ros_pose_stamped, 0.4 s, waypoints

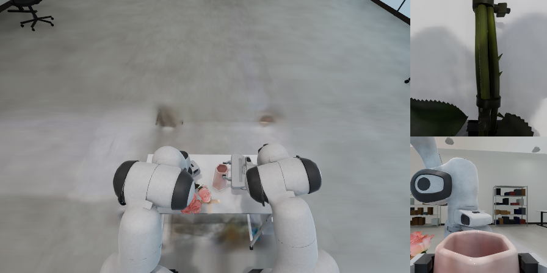R 500 -58 181, 8 100 1, 100 -8 1, 65. L 475 161 70, 0 -1 -100, 60 -80 1, 9. Camera -62 66 1134, 64 -2 -77, 0 -100 2
right_pose: {position: {x: 0.5004, y: -0.0582, z: 0.1810}, orientation: {x: -0.515, y: -0.479, z: -0.524, w: 0.480}}
right_gripper: {position: 0.0652}
left_pose: {position: {x: 0.4750, y: 0.1607, z: 0.0697}, orientation: {x: 0.950, y: 0.313, z: -0.002, w: 0.005}}
left_gripper: {position: 0.0092}

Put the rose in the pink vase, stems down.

right_pose: {position: {x: 0.5004, y: -0.0581, z: 0.1810}, orientation: {x: -0.515, y: -0.478, z: -0.524, w: 0.480}}
right_gripper: {position: 0.0546}
left_pose: {position: {x: 0.4769, y: 0.1248, z: 0.1865}, orientation: {x: 0.886, y: 0.411, z: -0.157, w: 0.144}}
left_gripper: {position: 0.0000}
